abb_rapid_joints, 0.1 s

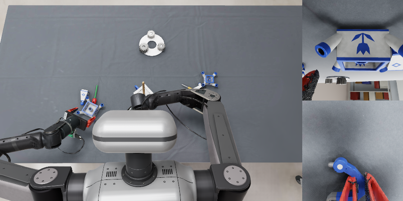R joints 11 173 -71 -24 -88 -34, 277 32 22, -14 13 -98, 71 71 -1, 9. L joints 6 107 -35 86 54 113, 320 268 73, 60 -31 -74, 47 88 1, 89. Camera 30 -19 1142, 31 -2 -95, -3 -100 1
T_ROB_R: MoveAbsJ [10.8,173.2,-70.9,-23.6,-87.9,-33.9], vmax, fine, tool0;
T_ROB_R: g_MoveTo 9.0;
T_ROB_L: MoveAbsJ [5.5,107.2,-35.0,86.5,54.3,112.6], vmax, fine, tool0;
T_ROB_L: g_MoveTo 88.7;

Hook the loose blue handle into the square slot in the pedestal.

T_ROB_R: MoveAbsJ [14.0,173.1,-69.1,-20.5,-88.1,-32.3], vmax, fine, tool0;
T_ROB_R: g_MoveTo 0.0;
T_ROB_L: g_MoveTo 87.5;
